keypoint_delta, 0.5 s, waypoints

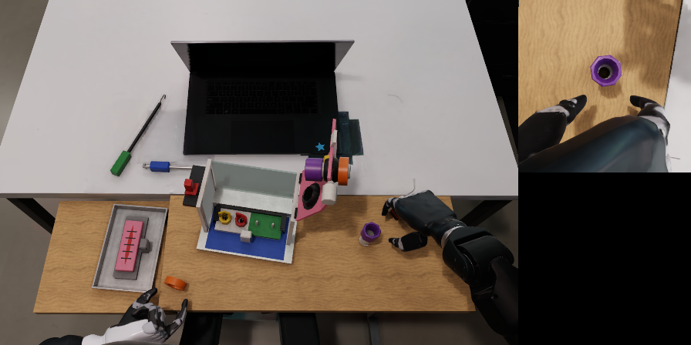R 259 807 302, -30 95 0, -13 -4 99, 48, tips 11 87 164, 12 154 178, -5 101 117, -19 108 113, -38 117 110. L -180 851 176, 31 26 91, 95 0 -32, 55, tips 10 95 159, 11 169 162, 26 112 111, 34 109 111, 57 108 108. Camera 880, 0 88 47, 100 0 0

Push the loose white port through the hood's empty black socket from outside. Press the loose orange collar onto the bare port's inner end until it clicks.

R487504502513502486507506498t500500500i500499500 L501500500504502500493502502t500500500i500500500
